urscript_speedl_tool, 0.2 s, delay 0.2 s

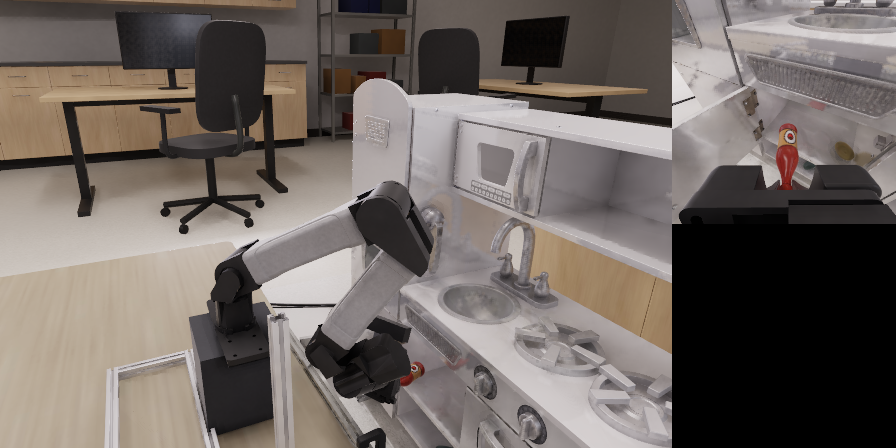R 111 613 734, 54 41 73, 80 1 -60, 12. Camera 734, 0 35 94, 100 0 0

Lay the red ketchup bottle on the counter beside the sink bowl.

speedl(in_tool([0.062, 0.003, -0.104, -0.09, -0.10, 0.09]), a=5)
rq_move(255)
